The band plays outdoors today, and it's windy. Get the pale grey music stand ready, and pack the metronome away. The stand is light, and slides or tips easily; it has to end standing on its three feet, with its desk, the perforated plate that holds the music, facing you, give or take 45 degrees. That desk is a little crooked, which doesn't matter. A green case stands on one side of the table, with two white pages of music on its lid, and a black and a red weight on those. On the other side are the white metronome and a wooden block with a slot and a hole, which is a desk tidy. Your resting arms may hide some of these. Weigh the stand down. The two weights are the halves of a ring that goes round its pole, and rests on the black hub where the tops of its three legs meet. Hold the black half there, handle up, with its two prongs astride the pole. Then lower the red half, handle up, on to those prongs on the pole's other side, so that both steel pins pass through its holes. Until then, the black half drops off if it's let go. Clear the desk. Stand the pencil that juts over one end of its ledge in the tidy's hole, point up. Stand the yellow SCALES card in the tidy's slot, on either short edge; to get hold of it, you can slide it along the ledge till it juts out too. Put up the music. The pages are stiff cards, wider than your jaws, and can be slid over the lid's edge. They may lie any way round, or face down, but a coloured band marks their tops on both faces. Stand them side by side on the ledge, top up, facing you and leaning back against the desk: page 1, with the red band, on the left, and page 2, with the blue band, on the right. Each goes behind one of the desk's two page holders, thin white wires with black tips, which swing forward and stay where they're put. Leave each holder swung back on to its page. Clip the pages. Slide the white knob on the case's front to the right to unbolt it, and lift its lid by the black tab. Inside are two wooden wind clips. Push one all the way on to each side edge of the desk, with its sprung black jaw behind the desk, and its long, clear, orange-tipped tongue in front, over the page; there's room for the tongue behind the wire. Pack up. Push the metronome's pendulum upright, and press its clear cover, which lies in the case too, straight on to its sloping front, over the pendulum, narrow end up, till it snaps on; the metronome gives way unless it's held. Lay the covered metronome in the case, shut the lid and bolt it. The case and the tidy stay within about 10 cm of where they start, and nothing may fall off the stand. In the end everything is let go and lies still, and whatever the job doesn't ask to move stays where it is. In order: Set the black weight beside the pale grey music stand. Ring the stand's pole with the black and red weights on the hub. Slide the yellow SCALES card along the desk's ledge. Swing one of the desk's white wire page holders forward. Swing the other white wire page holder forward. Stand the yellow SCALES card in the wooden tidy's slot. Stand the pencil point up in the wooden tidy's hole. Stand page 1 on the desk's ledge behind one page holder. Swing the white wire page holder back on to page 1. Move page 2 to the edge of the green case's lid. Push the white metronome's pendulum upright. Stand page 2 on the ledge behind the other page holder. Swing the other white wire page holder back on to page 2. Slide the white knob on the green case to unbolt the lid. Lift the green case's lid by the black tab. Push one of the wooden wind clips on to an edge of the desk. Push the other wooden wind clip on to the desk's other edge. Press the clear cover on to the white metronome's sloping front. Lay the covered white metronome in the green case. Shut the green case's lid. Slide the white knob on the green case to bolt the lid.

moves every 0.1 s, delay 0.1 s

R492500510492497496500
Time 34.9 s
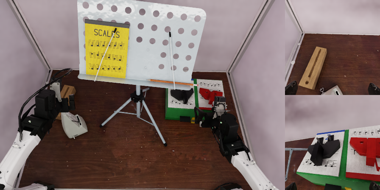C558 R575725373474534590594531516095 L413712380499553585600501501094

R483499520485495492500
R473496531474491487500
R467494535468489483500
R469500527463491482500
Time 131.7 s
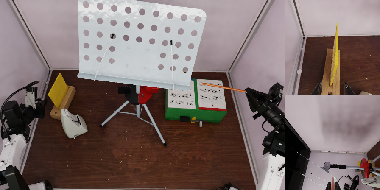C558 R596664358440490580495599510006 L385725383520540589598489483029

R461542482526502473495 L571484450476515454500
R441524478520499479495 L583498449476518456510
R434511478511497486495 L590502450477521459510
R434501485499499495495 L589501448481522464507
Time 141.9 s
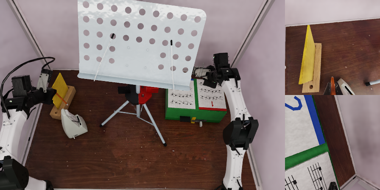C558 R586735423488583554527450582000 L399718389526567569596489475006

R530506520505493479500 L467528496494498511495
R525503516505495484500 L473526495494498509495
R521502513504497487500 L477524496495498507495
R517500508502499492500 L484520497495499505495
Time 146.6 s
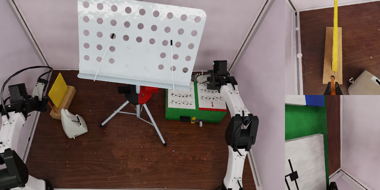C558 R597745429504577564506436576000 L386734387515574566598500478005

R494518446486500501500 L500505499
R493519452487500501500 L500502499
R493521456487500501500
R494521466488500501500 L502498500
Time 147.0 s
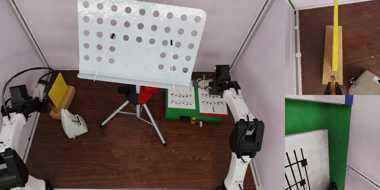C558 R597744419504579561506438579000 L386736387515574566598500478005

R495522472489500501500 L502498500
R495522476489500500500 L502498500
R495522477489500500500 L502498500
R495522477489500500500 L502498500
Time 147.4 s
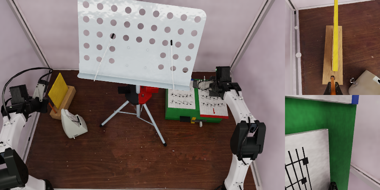C558 R597744417504579561507439579000 L386736387515574566598500478005

R495522477489500500500 L502498500
R495522477489500500500 L501498499
R495522477489500500500 L500497499
R495522477489500500500 L500497499
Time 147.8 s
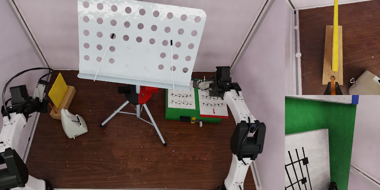C558 R597744417504579561507439579000 L386737387515573566598500478005

R495522478489499500500 L500496499
R495522480489499500500 L500496499
R495521481489499501500 L500496499
R495521482489499501500 L500496499
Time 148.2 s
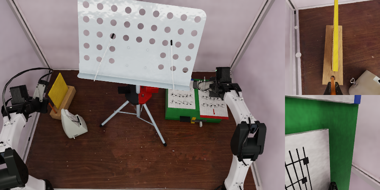C558 R597744416505579561507439579000 L386737387515573566598500478005

R495521482490499501500 L500496499
R495521482490499501500 L500496499
R495521482490499501500 L500496499
R495521482490499501500 L500497499
R495521483490499500500
R495521483490499500500
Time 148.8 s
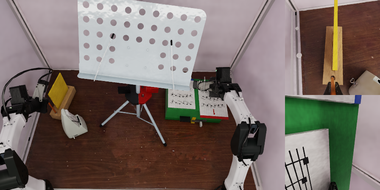C558 R597744416505579561507439579000 L386736387515573567598500478005

R495521483490499501500
R495521483490499501500
R495513483490499501500 L500505500
R495504484490499501500 L500508500
R496491481489500501500 L500511500
R496478480490501501500 L500512501
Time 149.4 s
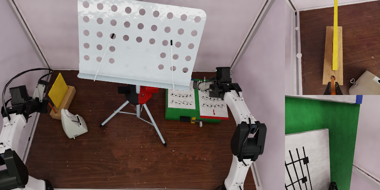C558 R597744415505581558507441581000 L386736387515573567598500478005

R497471468493507502500 L500509501
R498465459497513502500 L500506501
R499465442501519501500 L500504501499500501523
R500460430506522500500 L500504501499500501523
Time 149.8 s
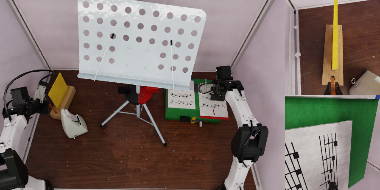C558 R597742403508588546513453587000 L386738387515573567598500478006

R498461426516523498500 L500504501499500500519
R496465429524523495500 L502503501
R491474436535521493500 L503503501
R486477445546520491500 L503503501
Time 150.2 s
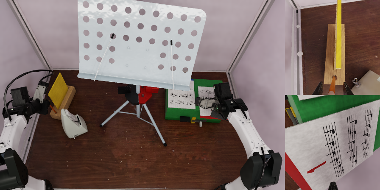C558 R595736375520585548525448582000 L385738387513573567598502480027

R489488455553520492535 L502498496
R493494462558522494535 L501492491
R500499480555523495527 L499483483
R503501493552523496500 L499476476
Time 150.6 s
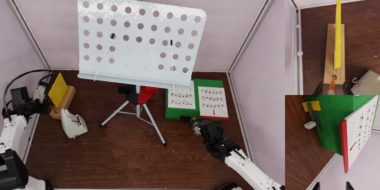C558 R589743353535560572520420557034 L385738386512573567598502480027

R502493512545519498500 L498475475
R498488521539515498500 L498477478499502498500
R494481527533510498500 L501485487499503498500
R491476529529507498500 L503491494499504498500
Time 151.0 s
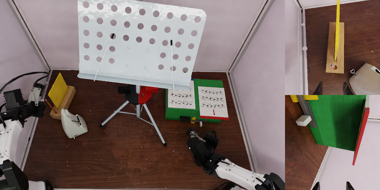C558 R590752352550533580514406530034 L383731379511573567598503481027

R493474526524505496500 L504494498499504498500
R496473524522504495500 L503494500500503497500
R500472518519504496500 L502493502501503497500
R505471514517504497500 L502493503501502497500
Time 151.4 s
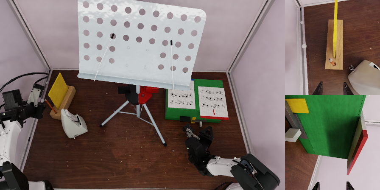C558 R588753359552517584504402518034 L384731377512574566598503480027

R505472509515504500500 L502493503501502498500
R504474506513504502500 L502493503501502498500
R503479503510503503500 L502493503501502498500
R503483502508503503500 L502493503501502498500
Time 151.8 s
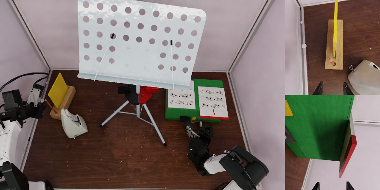C558 R588749361553508584500401510034 L384731377512574566598502480027

R503487502507503503500 L502493503501502498500
R503489501506503503500 L502493503502502498500
R503491501505503503500 L502494503501502498500
R503491501505502503500 L501498502
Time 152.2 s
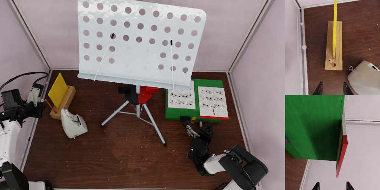C558 R588748362554507584500400508034 L384730377513574566598502479027

R503491501505502503500
R503491502505502503500
R503491502505502503500
R503491502505502503500
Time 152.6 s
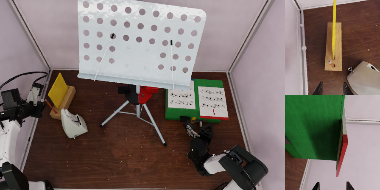C558 R588748361554507584500400508034 L384729378513573567598502479027

R503491502505502503500 L500502501
R502491502505502503500 L501502501
R502492502504502503500 L501503500
R501494501503501502500 L501502500
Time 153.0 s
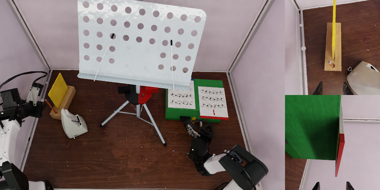C558 R589747362555506584501400506034 L384729378514573567598501478027

R500495501503501502500
R500495501503501502500
R500495501503501502500
R500495501502501501500
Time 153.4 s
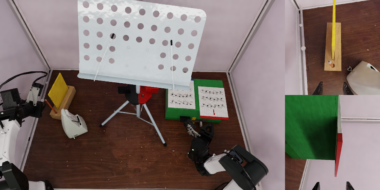C558 R589747362555506584501400506034 L384729378514573566598501478027

R500496501
R500496501
R500496501
R500496501
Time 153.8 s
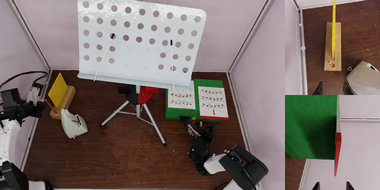C558 R589747361555505583501400506034 L384729378514574566598501478027

R500496501
R502496507
R504496512
R507496520
R505495527503499502500
R503493531504497503500
R503493532504496502500
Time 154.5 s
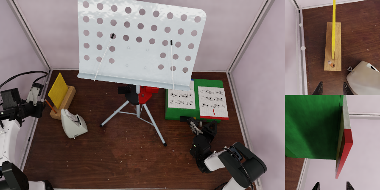C558 R594748366560506580501400506034 L384729378514574566598501478027

R502493528504495502500
R500493526503495502500
R496492519504495502500
R493491514504495502500
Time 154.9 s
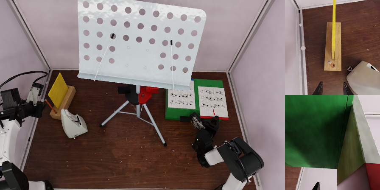C558 R597748371560506580501400506034 L384729378514574566598501478027

R492493510503495502466
R492493508503496502466
R493493508503496502481
R493503506497496498500
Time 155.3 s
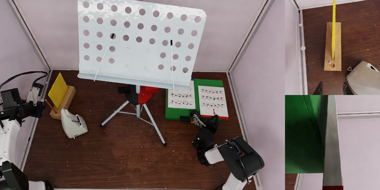C558 R597745373559503581504400501005 L384729378514574566598501478027

R493502506497496499500
R494502506497496499500
R493493504497496499496
R492485503497496499496
R491477502497496499496
